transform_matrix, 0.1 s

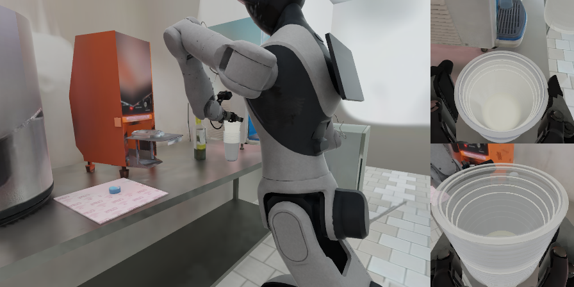R 293 -293 353, 67 74 -5, 74 -67 0, 91. L 362 -201 216, 10 -96 -25, -99 -11 -1, 93. Camera -350 797 335, 63 -75 -20, -77 -64 0
right matrix: 0.030 0.740 0.672 0.293 0.039 -0.673 0.739 -0.293 0.999 0.004 -0.049 0.353; gripper: 0.091
left matrix: 0.016 -0.994 0.105 0.362 -0.250 -0.106 -0.962 -0.201 0.968 -0.011 -0.251 0.216; gripper: 0.093

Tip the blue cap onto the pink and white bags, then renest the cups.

right matrix: 0.030 0.739 0.673 0.293 0.039 -0.673 0.738 -0.293 0.999 0.004 -0.049 0.353; gripper: 0.081
left matrix: 0.014 -0.994 0.108 0.362 -0.250 -0.108 -0.962 -0.201 0.968 -0.014 -0.250 0.207; gripper: 0.082
